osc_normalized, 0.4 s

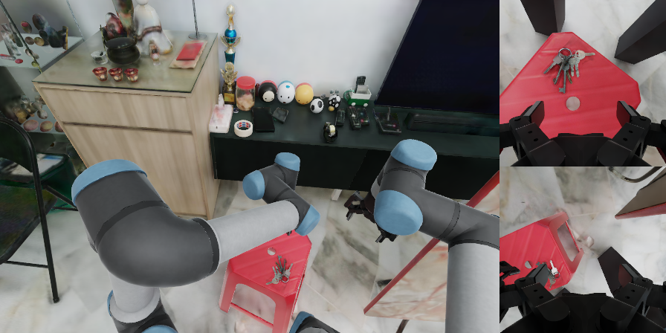R 327 -257 329, -1 0 -100, -69 -72 1, 85. L 383 -27 148, -35 2 -94, -27 96 12, 85. Camera -64 55 963, 68 3 -73, 8 -100 3

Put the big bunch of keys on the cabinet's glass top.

[0.000, 0.000, 0.000, 0.000, 0.000, 0.000, -1.00, -0.071, -0.195, -0.216, -0.135, 0.089, -0.400, -1.00]
